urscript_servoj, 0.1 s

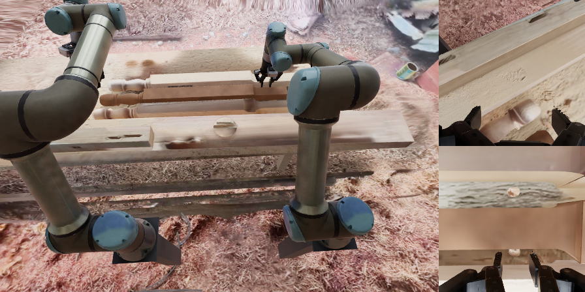R joints 91 -51 80 -119 -90 3, 705 -221 56, 0 0 -100, 2 100 0, 36. L joints 89 -64 67 -72 -78 28, 578 547 255, -36 22 -91, 52 85 0, 88. Camera -162 43 1017, 48 -1 -88, -5 -100 -2
servoj([1.5968, -0.8953, 1.3963, -2.0774, -1.5772, 0.0558]) # right
rq_move(149) # right
servoj([1.5469, -1.1089, 1.1746, -1.2559, -1.3641, 0.4964]) # left
rq_move(0) # left

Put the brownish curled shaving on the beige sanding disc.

servoj([1.5969, -0.8818, 1.4028, -2.0985, -1.5773, 0.0558]) # right
rq_move(151) # right
rq_move(1) # left
